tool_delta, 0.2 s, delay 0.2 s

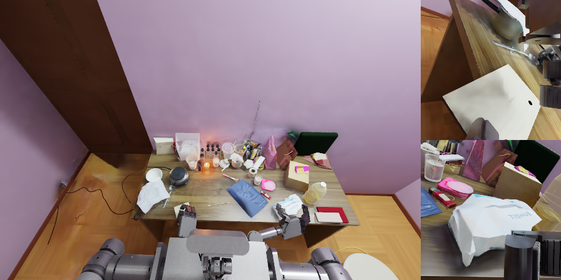R 456 1064 413, 3 38 92, -95 -29 15, 124, tips -60 -28 152, -103 -169 146, -78 -190 142, -6 -90 63. L -162 1156 395, -34 88 33, -26 -42 87, 62, tips -58 76 134, -69 145 128, -48 173 130, -11 105 32. Camera 1208, 0 74 68, 100 1 0

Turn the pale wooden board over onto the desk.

R500500500500500500500t500500500i500499500m500500500r500500500 L501477498493501493503t500500500i500500500m500499500r500500500
